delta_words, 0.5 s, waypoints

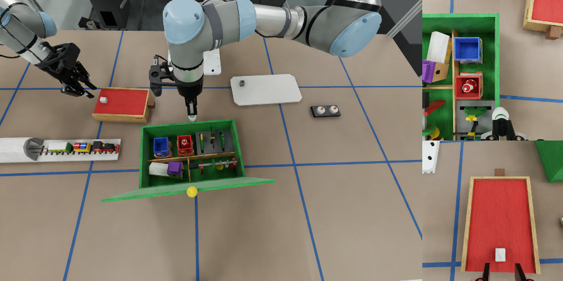R -436 598 473, 34 94 0, -1 0 -100, 37. L -38 527 351, 1 100 0, -11 0 99, 14. Camera 707, 4 91 42, 100 -5 0

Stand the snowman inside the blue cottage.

R right 0 open 1 L left 88 up 1 near 65 tipaway 0 close 14
